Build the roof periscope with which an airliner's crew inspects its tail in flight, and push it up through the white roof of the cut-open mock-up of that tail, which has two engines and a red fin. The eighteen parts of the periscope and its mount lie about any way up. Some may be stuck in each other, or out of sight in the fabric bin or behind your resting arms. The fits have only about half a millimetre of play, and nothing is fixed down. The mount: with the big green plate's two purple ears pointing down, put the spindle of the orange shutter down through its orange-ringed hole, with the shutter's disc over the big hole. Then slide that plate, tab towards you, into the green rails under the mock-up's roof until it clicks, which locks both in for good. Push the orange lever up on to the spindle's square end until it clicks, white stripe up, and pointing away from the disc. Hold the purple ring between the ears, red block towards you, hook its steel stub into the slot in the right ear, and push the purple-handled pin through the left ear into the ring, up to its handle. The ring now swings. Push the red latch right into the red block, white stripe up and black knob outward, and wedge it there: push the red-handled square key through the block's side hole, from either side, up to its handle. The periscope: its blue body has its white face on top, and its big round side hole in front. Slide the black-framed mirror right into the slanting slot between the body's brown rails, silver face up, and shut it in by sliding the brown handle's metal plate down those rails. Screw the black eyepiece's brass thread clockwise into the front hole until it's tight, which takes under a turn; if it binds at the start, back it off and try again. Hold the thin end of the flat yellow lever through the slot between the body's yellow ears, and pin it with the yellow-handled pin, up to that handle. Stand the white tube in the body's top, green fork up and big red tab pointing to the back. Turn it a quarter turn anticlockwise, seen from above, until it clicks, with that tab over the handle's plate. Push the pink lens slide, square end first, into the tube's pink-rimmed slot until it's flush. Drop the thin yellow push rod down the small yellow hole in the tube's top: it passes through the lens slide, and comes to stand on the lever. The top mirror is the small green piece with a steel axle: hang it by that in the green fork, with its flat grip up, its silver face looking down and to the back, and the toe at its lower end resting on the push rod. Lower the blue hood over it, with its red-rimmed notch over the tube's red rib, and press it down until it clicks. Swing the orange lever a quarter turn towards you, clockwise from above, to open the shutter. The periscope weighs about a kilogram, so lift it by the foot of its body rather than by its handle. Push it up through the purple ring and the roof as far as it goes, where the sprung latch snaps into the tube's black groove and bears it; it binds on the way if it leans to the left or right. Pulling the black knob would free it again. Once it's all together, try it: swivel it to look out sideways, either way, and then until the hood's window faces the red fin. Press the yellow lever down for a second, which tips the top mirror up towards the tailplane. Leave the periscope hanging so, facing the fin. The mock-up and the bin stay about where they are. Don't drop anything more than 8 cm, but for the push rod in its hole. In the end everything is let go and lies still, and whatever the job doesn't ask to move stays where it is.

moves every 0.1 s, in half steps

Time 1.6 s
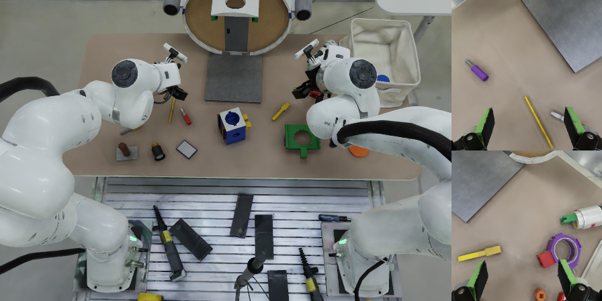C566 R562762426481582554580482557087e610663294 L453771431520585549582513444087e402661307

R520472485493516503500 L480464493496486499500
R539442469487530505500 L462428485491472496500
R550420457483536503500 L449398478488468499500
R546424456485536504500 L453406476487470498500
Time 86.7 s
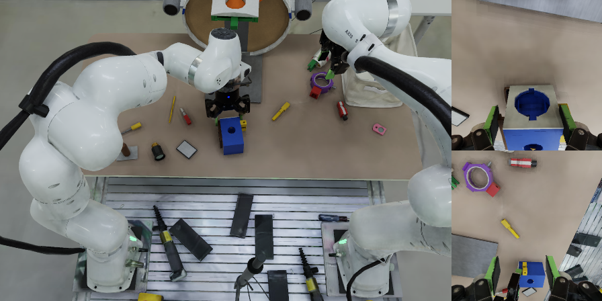C566 R570727414491599494523496403060e607662301 L499785402502597477599501512076e423669339

R508500496509492491500
R510502490510488490500
R510502490509488491500
R509502494509490491500
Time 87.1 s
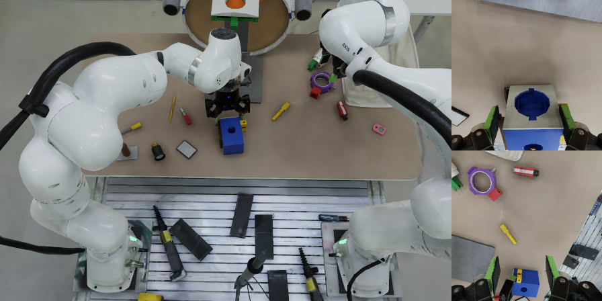C566 R571728412497600498530499405060e608662297 L499785402502597477599501512076e423669339

R506502499505494493500
hold
R499498504
R501498506
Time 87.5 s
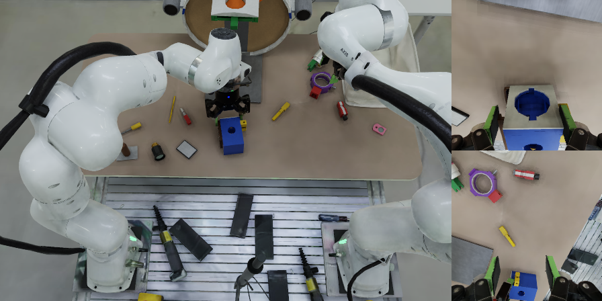C566 R572728411500600500533500406060e608663295 L499785402502597477599501512076e423669339

R501498506
hold
hold
hold
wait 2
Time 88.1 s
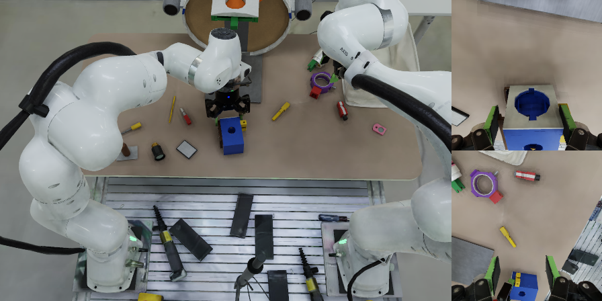C566 R572728412500600500533500406060e608662296 L499785402502597477599501512076e423669339

L500500500500500500514
L500500500500500500512
L500500500500500500512
L500502500502502501505
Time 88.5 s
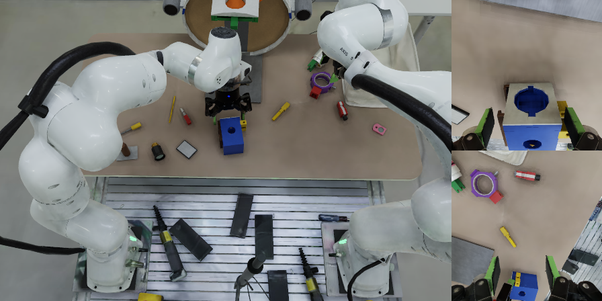C566 R572728412500600500533500406060e608662296 L499784402502597477599501512088e422668339

L500506500
L502506501
L499504502
hold
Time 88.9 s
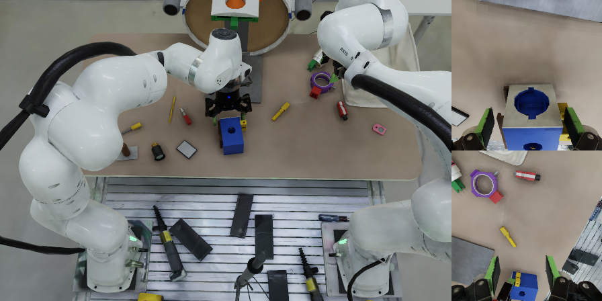C566 R572728412500600500533500406060e608662296 L499785402502597477599501511088e423669339

hold
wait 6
R500500500500460500500
R500500500500420500500
R503500500499406502500
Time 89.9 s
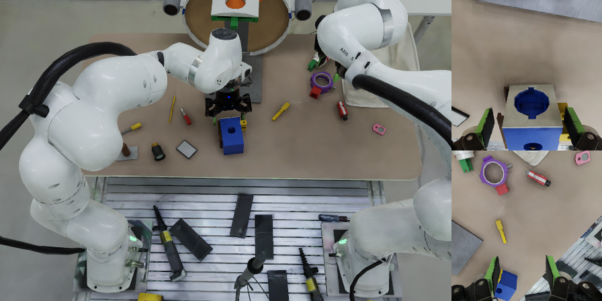C566 R571728412500600501559500419060e609662296 L499785402501597478599501511088e423669339

R503500500500406500500
R501498498500406500500 L500478500
R501498498500408500500 L500456500
R503500500498408499500 L498440499498498499500
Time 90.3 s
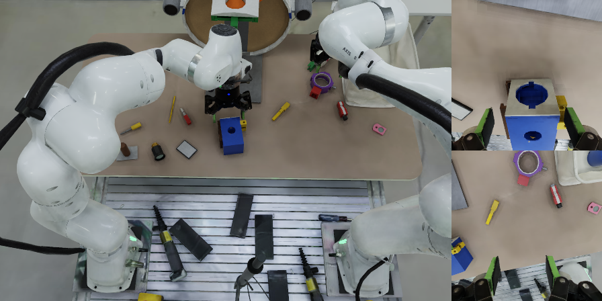C566 R572728411500600501599500485060e611662298 L499779402501598478599501511088e421667336

R503500500498406499500 L498444496
R500500500498412499500 L471470489494494498467
R503498500500420500500 L444486482491492499467
R503498500500444500500 L443498484492494497471
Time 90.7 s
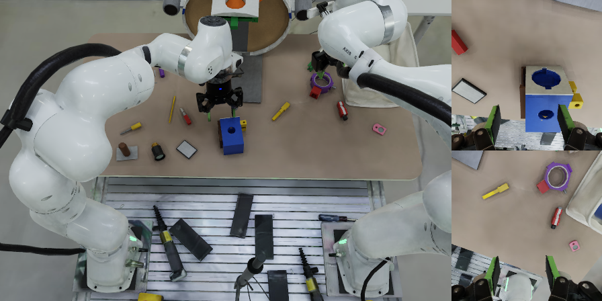C566 R572728411500600500589499545060e613662300 L492773400503597474599501515068e418665331

R501500498500450500500 L448504483493494495481
R503500500500442500500 L449510478492492497491
R501500498500436500500 L430516477492490497500
R503500500500464500500 L459506488495494497500
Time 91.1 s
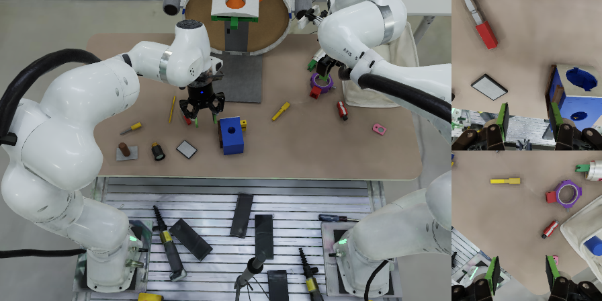C566 R572728411501600500565499576060e614662301 L480775396506595470598500521054e414663325

R501500498500464500500 L465506487495496497500
R501500498500446500500 L454510485494494498500
R501498498500438500500 L429516479492490497500
R503498500500466500500 L459506485496494495500
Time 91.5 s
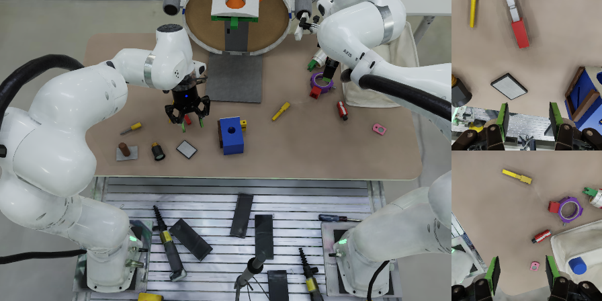C566 R572728412501600501535499594060e615662301 L469778393509594467597500526054e411662321

R501498498499464502500 L466506486495496497500
R501500498500446500500 L454510485492492497500
R501500498500438500500 L428514481491490496500
R503500500502464501500 L458506487496494495500
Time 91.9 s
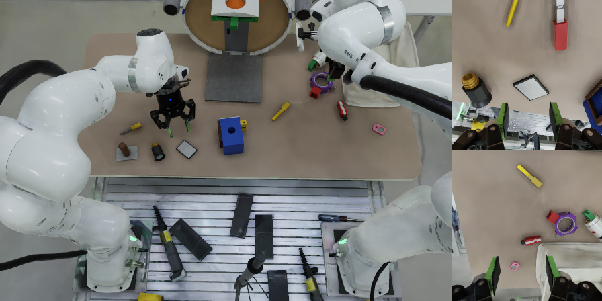C566 R572728412501600501500499600060e616662301 L458780390513592463595500531054e409662317

R502500497500464503500 L466506486497496498500
R502500497500446500500 L457510484494494498500
R501500496500442500500 L434514482492490497500
R501500498500464500500 L457506489495494497500
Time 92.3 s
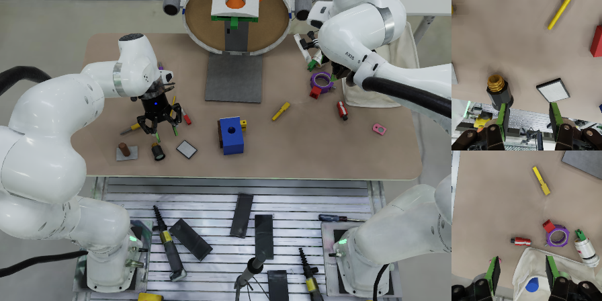C566 R572728412500600501466499594060e618662301 L449782387516590460593500536054e407661315

R503500500500472500500 L474502489497496498500
R501500498500468500500 L475504490496496499500
R500500497500470500500 L467506491497496498500
R504498498500478500500 L473504493497498498500
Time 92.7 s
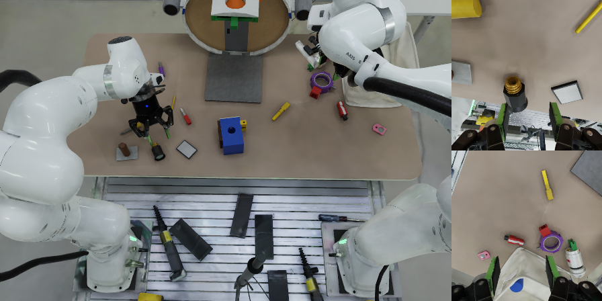C566 R572728412501600501448500585060e619663302 L443783385518589458592500539054e406661313

R502498497502482501500 L485502494
R502500497500484503500 L486502495498498499500
R502500497499486502500 L486500495
R501500498500488500500 L485500497498498499500
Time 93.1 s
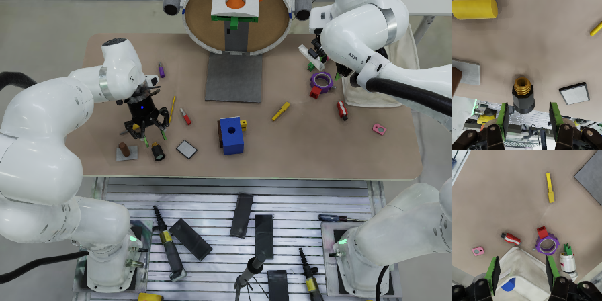C566 R573728412500600501439499579060e620663301 L440783384518589457592500540054e405661313

R498500499500488500500 L486502495
R501500498500488500500 L488502496498498499500
R501500498500492500500 L494502498
hold
